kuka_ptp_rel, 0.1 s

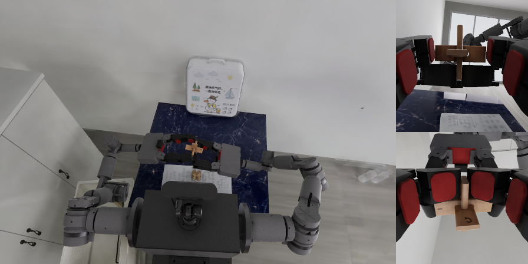R joints -34 62 148 61 -138 -74 -156, 406 37 252, 9 97 21, -99 8 8, 1. L joints -113 -89 92 -68 -107 94 82, 402 19 295, -10 -96 26, -99 12 5, 100. Camera -156 -29 1333, 54 2 -84, 4 -100 1

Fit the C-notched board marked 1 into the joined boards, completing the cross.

R: PTP_REL {A1 -0.11, A2 0.11, A3 0.05, A4 -0.15, A5 -0.01, A6 -0.09, A7 -0.01}
R: GRIP(0.3)
L: PTP_REL {A1 -0.05, A2 0.16, A3 -0.07, A4 0.04, A5 -0.04, A6 0.08, A7 -0.02}
L: GRIP(105.6)
